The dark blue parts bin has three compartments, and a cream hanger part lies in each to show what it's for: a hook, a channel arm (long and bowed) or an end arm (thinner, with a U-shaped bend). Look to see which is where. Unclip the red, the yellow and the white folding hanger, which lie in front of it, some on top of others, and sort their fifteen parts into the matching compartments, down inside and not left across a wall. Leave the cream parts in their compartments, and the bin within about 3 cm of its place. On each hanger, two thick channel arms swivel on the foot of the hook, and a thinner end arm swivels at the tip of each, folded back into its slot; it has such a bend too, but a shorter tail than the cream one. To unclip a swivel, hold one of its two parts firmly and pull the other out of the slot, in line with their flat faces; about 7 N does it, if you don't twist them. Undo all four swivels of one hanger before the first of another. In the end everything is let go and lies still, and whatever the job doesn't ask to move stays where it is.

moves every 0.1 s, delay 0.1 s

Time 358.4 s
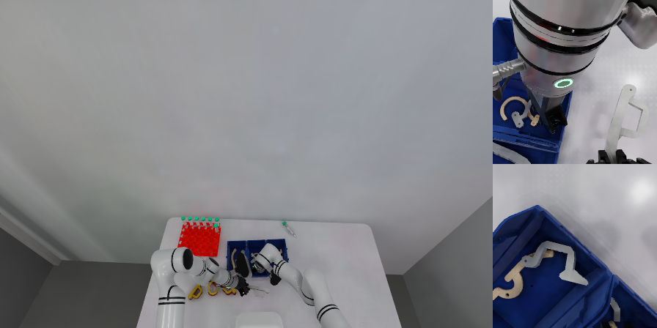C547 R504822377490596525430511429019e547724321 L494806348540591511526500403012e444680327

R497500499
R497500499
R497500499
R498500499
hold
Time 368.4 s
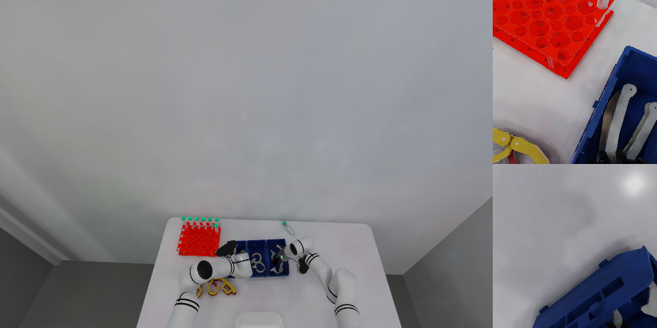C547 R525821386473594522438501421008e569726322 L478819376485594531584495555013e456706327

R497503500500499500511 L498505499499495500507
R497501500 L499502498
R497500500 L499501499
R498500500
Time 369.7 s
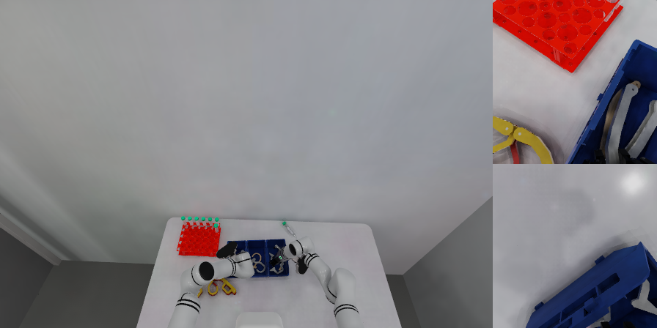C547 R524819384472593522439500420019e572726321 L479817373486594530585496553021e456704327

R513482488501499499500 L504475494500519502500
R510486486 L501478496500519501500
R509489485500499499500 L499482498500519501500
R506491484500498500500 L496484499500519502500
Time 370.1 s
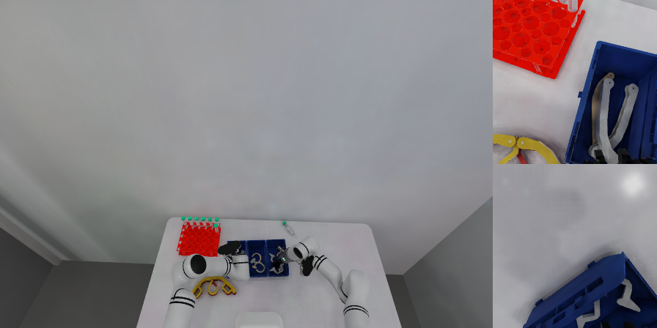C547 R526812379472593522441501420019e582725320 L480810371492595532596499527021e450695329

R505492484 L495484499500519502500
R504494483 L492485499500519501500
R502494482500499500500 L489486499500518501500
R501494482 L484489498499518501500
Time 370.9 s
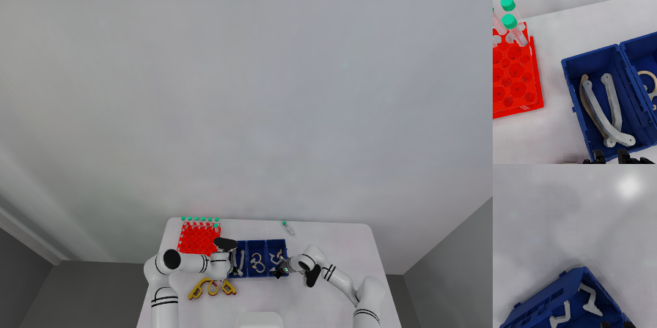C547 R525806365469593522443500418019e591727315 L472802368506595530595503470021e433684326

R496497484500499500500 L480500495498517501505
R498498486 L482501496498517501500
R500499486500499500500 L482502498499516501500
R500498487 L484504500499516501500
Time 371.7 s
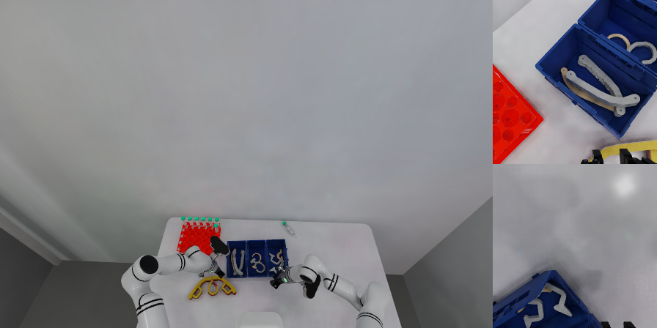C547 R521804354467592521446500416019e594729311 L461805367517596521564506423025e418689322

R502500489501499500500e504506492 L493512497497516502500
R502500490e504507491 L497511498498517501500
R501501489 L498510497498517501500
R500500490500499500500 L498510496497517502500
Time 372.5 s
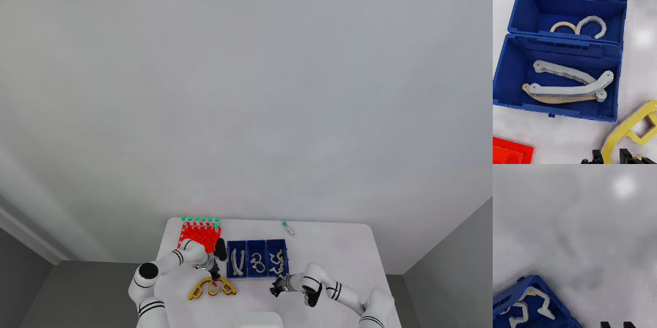C547 R521803347466592520449500414019e596731307 L459811366519598507514505401025e418701322

R502501494500499500500 L501505497498518501500
R502501494 L500505497498517501500
R502501494500499500500 L502504497498518502500
R502500495 L502504498498517502500
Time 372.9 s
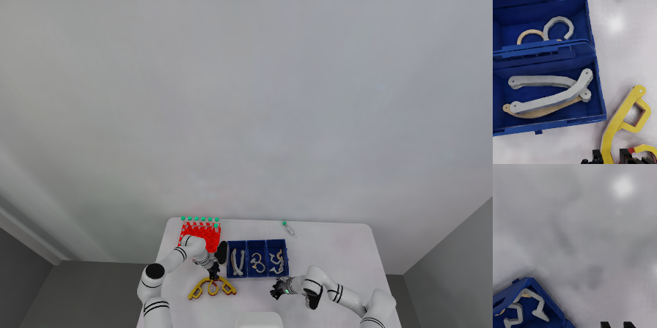C547 R521803344465591520450500413019e597732306 L458813366518598500487503401025e423705323

R502501496501499500500 L503503498498517501500
R502501497 L502502498498513501500
R502501497 L503502498499509500500
R502500499 L503501498500505500500
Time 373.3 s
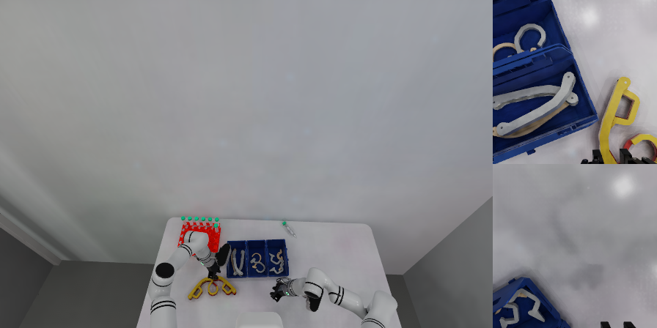C547 R521803343464591520451500413019e598732305 L458814365517599495469501405025e428708325

R503501499
R503501500
R503501500
hold
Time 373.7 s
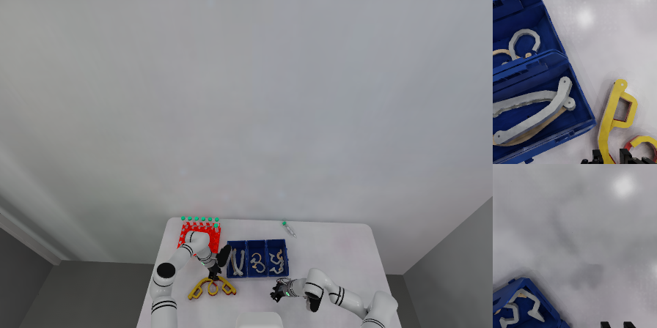C547 R521803343464591520451500413019e598732305 L459814365517598495467501406025e429709325

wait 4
L501506501499499500500
L502512501
L505518497
L507520495
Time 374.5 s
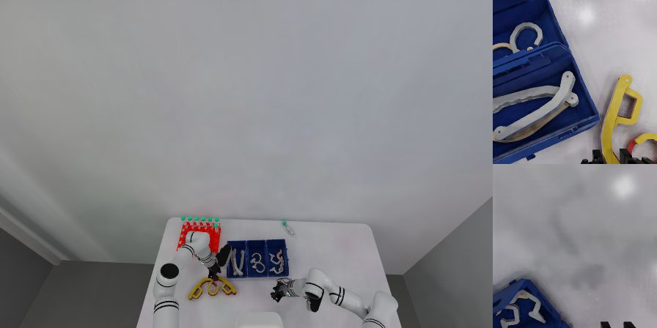C547 R521804343464591520451500413019e598732305 L459817366516599495467500405025e432712325

L505518496
L505515497
L504510498500499499494
L503507497499499499494
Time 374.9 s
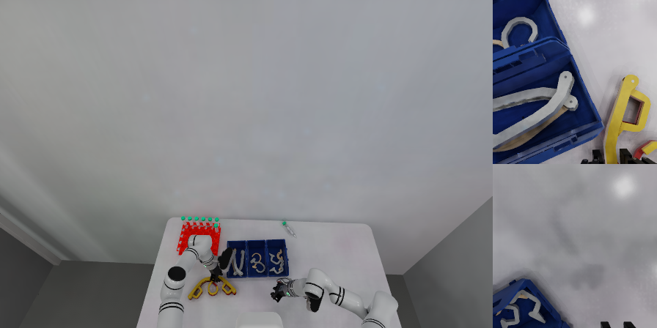C547 R521804343464591520451500413019e598732305 L460823365516599495468500405023e436716324

L502504498499500500477
L501502498499500500480
L503501498500500499488
L501501498500500500488
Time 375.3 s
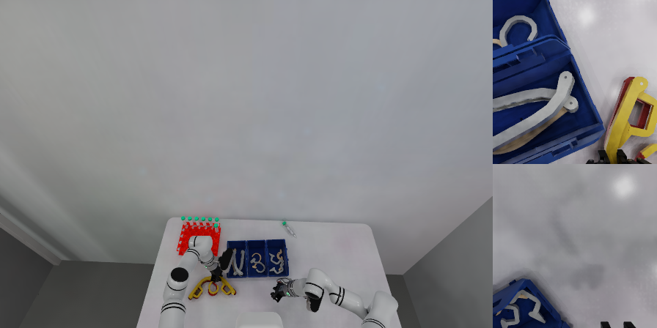C547 R521804343464591520451500413019e598732305 L460824365516598495468500405012e437717324

L500501498500500500488
R498500500 L500497496
R497499500 L500493494
R494498499500499500500 L502486493500499500490
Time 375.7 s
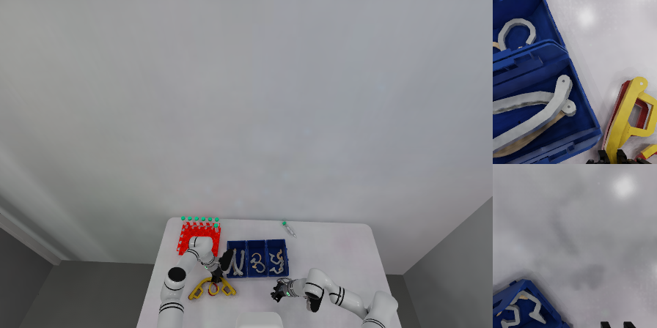C547 R521804343465591521451500413019e598732305 L461823364517598494468500405012e435715324

R491498499 L503482492500497500490
R489498499 L509478490501497500490
R488498499 L513476490501497500490
R489498499500499501500 L520478493501498500490
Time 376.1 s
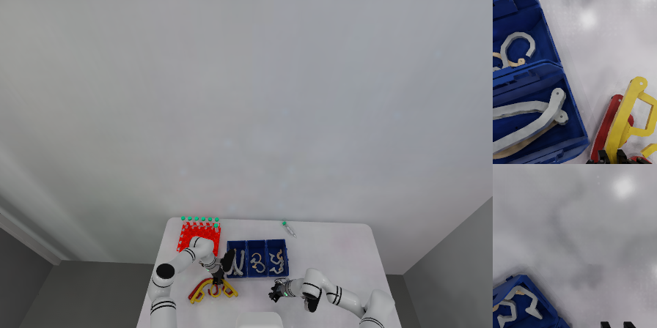C547 R518803343465591520451501413019e596732307 L465815359517598494473499404012e428708325

R490499499 L523483496501498500490
R491500499500499500500 L527489497501498499490
R490500500 L528492497501498500490
R491500500 L528496497500498500490
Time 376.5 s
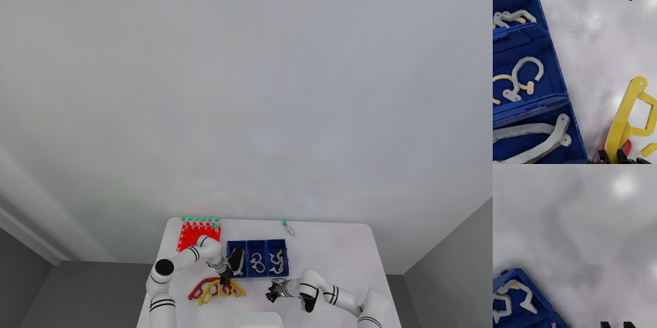C547 R515803342464591520452500412019e594733308 L474810358516599496478500402012e430703326

R493501500499499500500 L529497497500498499490e515504503
R493501500 L526499498500497499490e514506502
R493501500 L524501498500498500490
R493501499e495506498 L523502498500497500490
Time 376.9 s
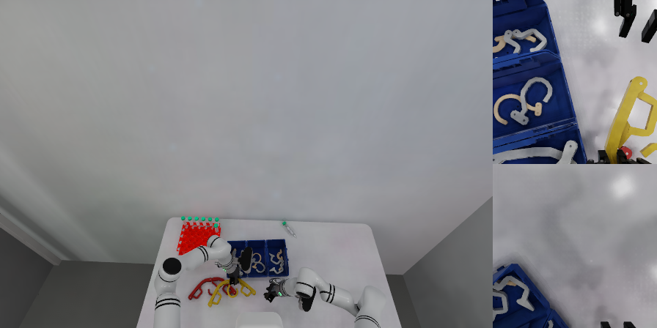C547 R513803342465592519452500412019e592733309 L483810358517598497482500402012e435703327

R495502500e495506498 L523502498
R495503500500499501500 L520502498500498500490
R496503500 L519502497500497500490
R496502500 L517502497500497500490
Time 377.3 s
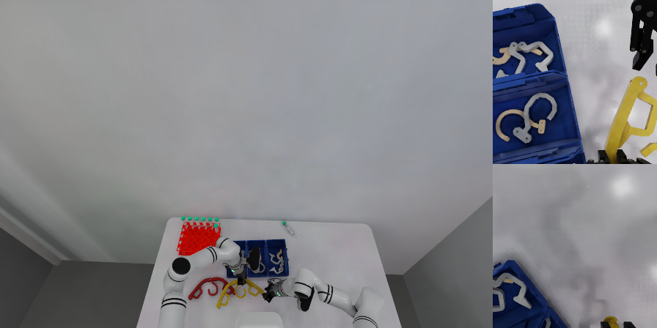C547 R512804343464591519453500412019e590735309 L491810357517598497486500401012e441704328

R495502500 L515502497500497500490
R496502500 L510501498
R496501500 L508501498
R497501500 L507501499500498499490
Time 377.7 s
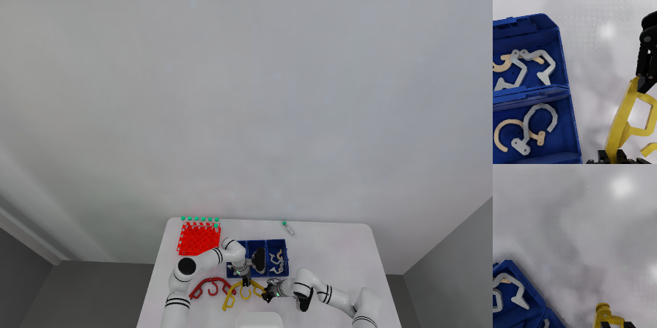C547 R511805342464591519453500412019e590735309 L496811357517599498489500401012e445705328

R497501500 L507501498
R497501500 L506501498500498500490
R497501500500499500500 L507501497
R497502500 L507501497501499499490
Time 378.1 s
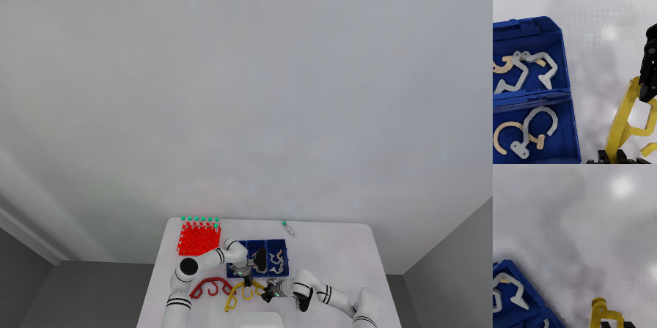C547 R511806343464591519453500412019e589735309 L498812356517599498492499400012e446705328

R496502500 L507500497501498499490
R496501500 L504500498
R497499500
R498499501
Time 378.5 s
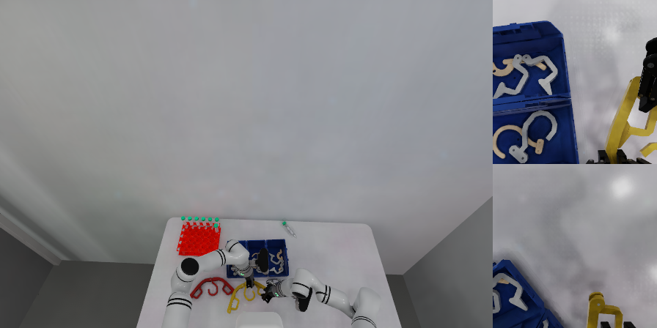C547 R511806343464592519453500412019e589735309 L499812356517598499494500400012e447705328

R498499501
R498499500
hold
hold
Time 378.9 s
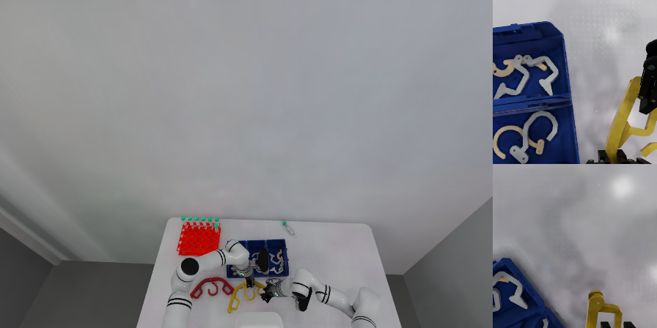C547 R510806343464591519454500411019e589735309 L499812356518598499494500400012e447705328

hold
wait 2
R499503499500499499500
R498505498499498498500
R498507497499498497500
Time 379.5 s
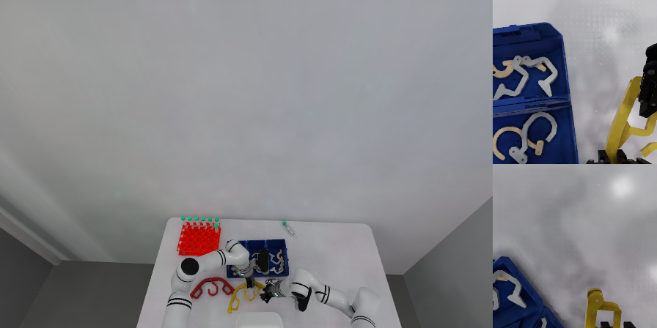C547 R510807342465592518455500411019e587736309 L499812356518598499494500400012e447705328

R498507497500498496500
R497510499500499497500
R496512501
R497510501500500499493
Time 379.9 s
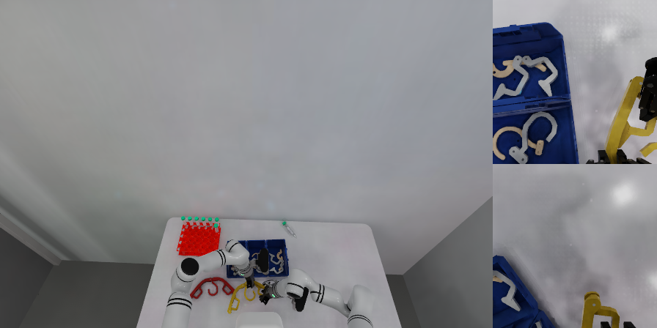C547 R508810342468593517456501410019e585736310 L499812356518598499494500400012e447705328

R498508501500500500493
R499504501500499500483
R501503501500500500486
R501501500500500500494
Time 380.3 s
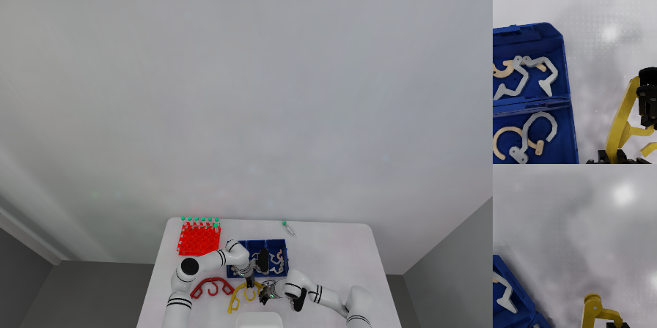C547 R507812342467593517457501410007e584737310 L499812356518598499494500400012e447705328

R501501500500500500494
R502501500500500499494
R502501497500497499494
R503501494500495500494
R504501491499493500494
R504501490499493500494
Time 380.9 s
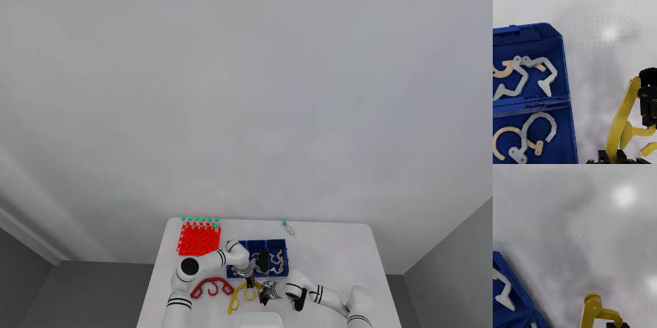C547 R508812341466593516461502408007e584736310 L500812355518598499493500400012e447705328

R504501492499496499494
R504501491498498499494
R504501490498497500494e503504495
R504501490499496500494e504504494
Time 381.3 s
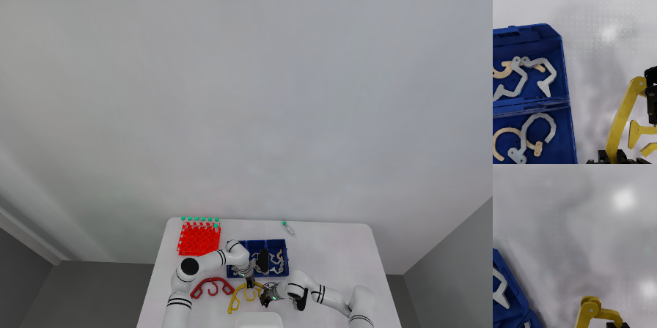C547 R509812338465593513468501405007e586736310 L500812355518598499493500400012e447705328

R504501490
R503501491500497499494
R504501496 L501500498
R503501500 L501500498
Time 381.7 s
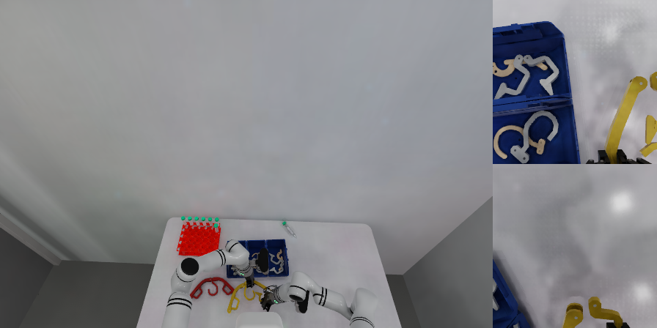C547 R509812335465593511471500404007e587737308 L499812356517598499494501400012e447705328

R502500501
hold
R502500501
hold
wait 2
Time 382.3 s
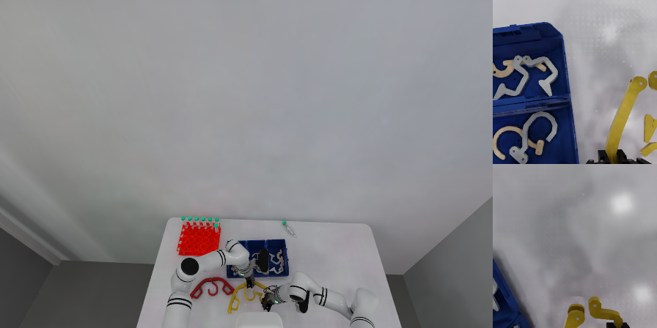C547 R510812335466593511471501404007e588737308 L499812356518598499494500400012e447705328

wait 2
R506494507499504500494 L501500500500499500490
R512487513499507500494 L501501500500497500490
R517484521500510500494 L502501499500495500490
R520485525500511500494 L503501499500494500490
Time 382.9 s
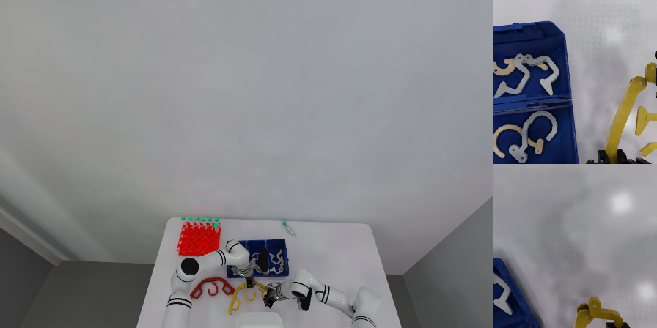C547 R513809339466593512465500406007e589735309 L500812355518598499497500400012e447705328

R514490519500507500494 L502500500500497500490
R514493520499507500494 L502500499500496500490
R516492525499509500494 L503500498500493500490
R513494520500506499494e499499501 L503499499500496500490
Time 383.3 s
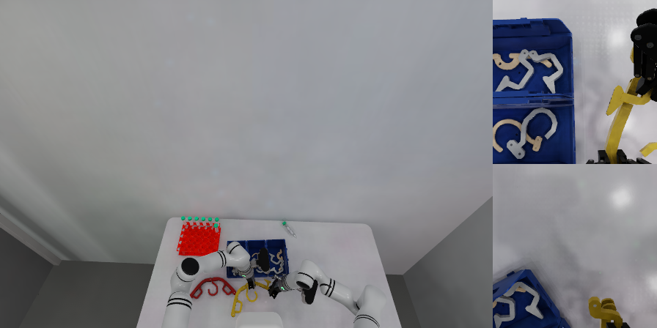C547 R520804349468593516453499412007e591732310 L501812354518598500507499400012e447705328

R509497519500505500494e496501502 L503499500501496500490
R508500525499507500494 L504499500501493500490
R509501531499508500494 L505499499500493500490
R505502532500507500494 L505498499500492500490
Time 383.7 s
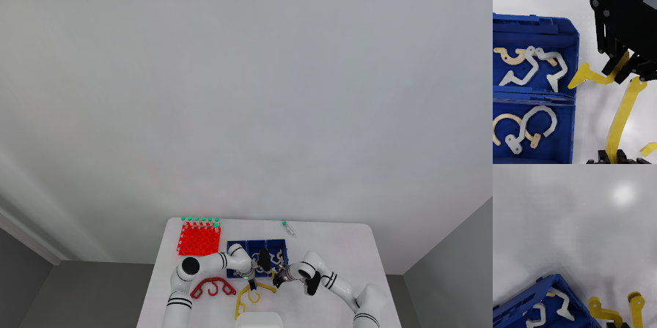C547 R525804359471594518445499416007e590731312 L502812354518598502515500401012e448703328

R502506529500507500494 L505499498500492501490
R499508527500506500494 L506499498501493500490
R497510524500504499494 L506499499501492500490
R495511523500503499494 L505499498500492500490
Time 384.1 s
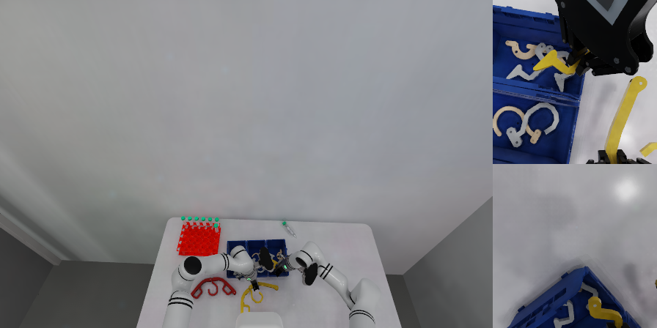C547 R526806369473594521439500421007e585730315 L504812353517598504527500404012e449702328

R494513520500502500494e479504505 L505498499500492500490
R494514517500502501494e480505504 L504499498500493500490
R495516512 L504500498500493500490
R496514512 L504500499501493500490
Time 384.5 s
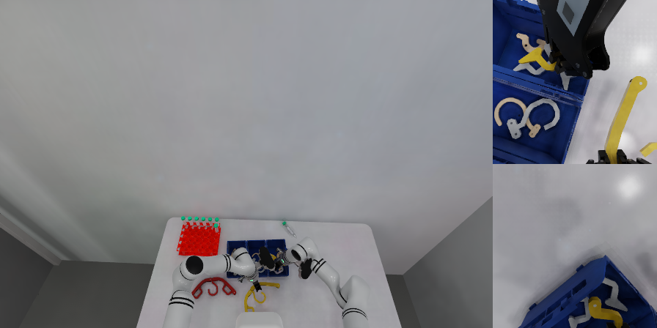C547 R525812377474594522437500423007e578730318 L505811353516598506538499408012e450701328

R497508507 L504500498501496500490
R496507505499499501494 L503500498500497500490
R497509506 L503500499500495500490
R497508505 L502500499500496500490
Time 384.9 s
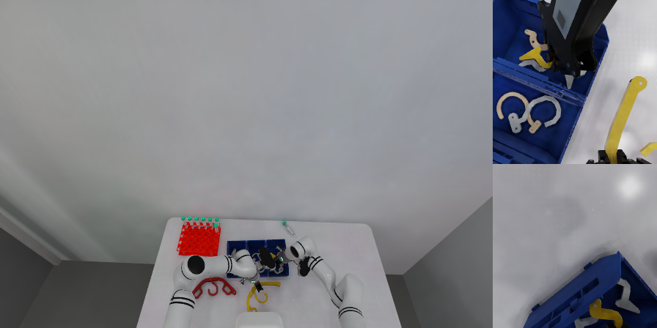C547 R525816381474594521437500422007e574730319 L506811353516598508547500412012e451700329

R496506503500498501494 L503500499500497500490
R497506503500497501494 L502500499500496500490
R498506503 L502500499500497500490
R497506502500499501494 L502500499500497500490
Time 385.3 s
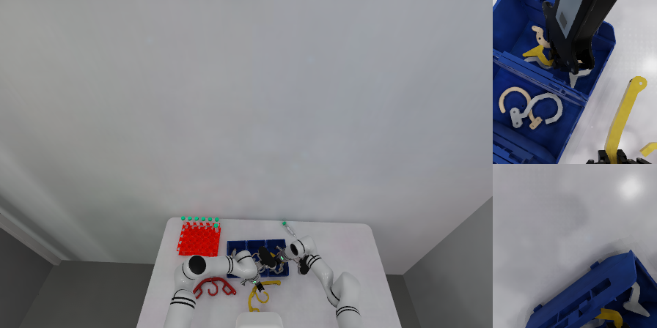C547 R525818383473594520439500421007e571729320 L506811352515598509551500414012e452699328

R497505502500497501494 L502500499500496500490
R498506502500498501514 L502501499
R498505503500499501513 L502501499500498500490
R497504501500499500511
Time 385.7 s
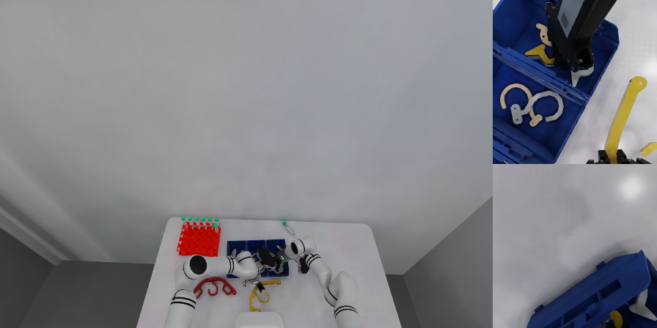C547 R525821384472594519442499418017e569729320 L506811352515598509556499417012e453699328

R497501500
R497500499
hold
hold
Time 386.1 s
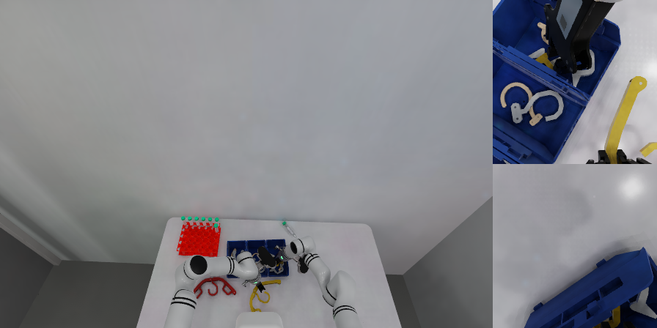C547 R524820384472594519442500418019e569729320 L507811352515598509556499417012e453699328

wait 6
R503492494500499501500
R506484488
R511478482501498501500
R511476478501497502500
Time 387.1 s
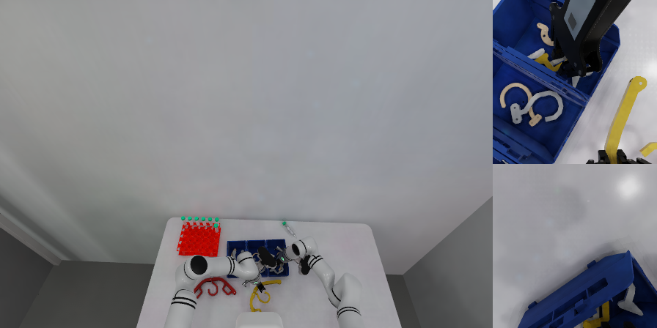C547 R524815379469593519444498417019e576730318 L507811352515598509556499417012e453699328

R509479475501496502500
R507481475501497502500
R504483474501497502500
R504485475501497502500
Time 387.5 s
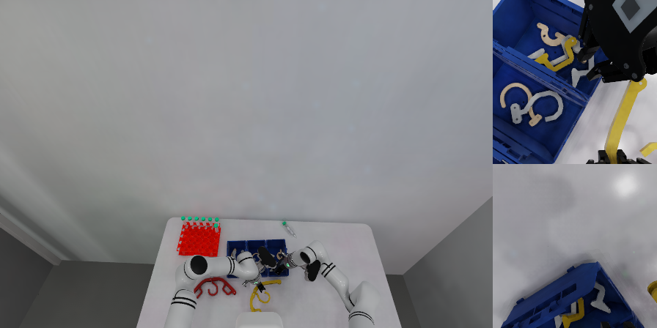C547 R526807368465592518448497415019e588732312 L507811352515598509556499417012e453699328

R501488475502497502507
R499491475502497502507
R496495476501497501505e507511484
R495497478501497500500e503511486
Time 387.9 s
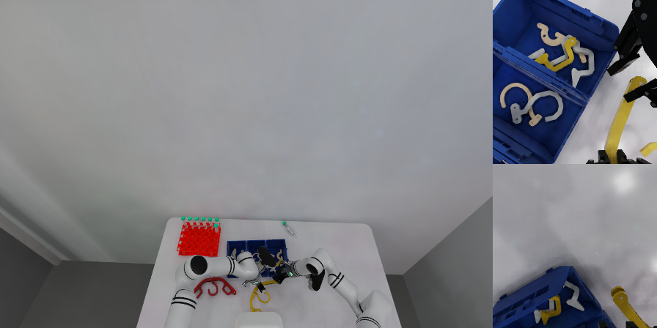C547 R525803358462591519452498412025e594735306 L507811352515598509556499417012e453699328

R489498479502497501500
R489501480502497501500
R489503483
R490504485501498500500
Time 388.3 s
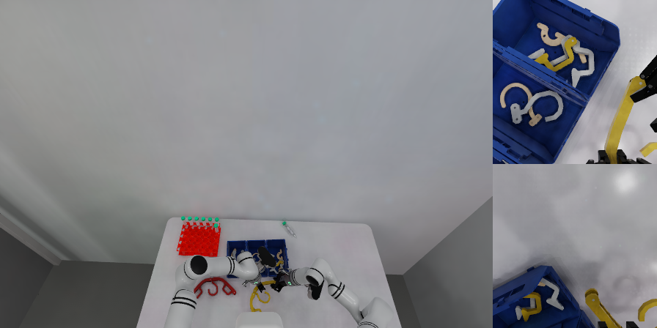C547 R521803351460590520455500411025e594738302 L507811352515598509556500417012e453699328

R490504487502497500500
R491505489502497500500
R494503494
R495502496
